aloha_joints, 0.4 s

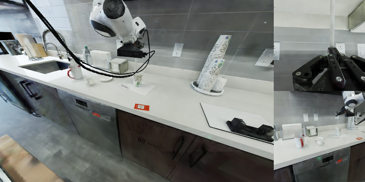R joints -31 17 20 -100 84 164 -99, 781 -183 277, 88 13 -46, -15 99 0, 8. Camera 162 -456 359, 78 32 -53, 40 -91 4
[-0.545, 0.295, 0.346, -1.754, 1.466, 2.865, -1.730, 0.09]

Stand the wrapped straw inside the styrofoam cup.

[-0.564, 0.303, 0.362, -1.712, 1.588, 2.869, -1.825, 0.00]
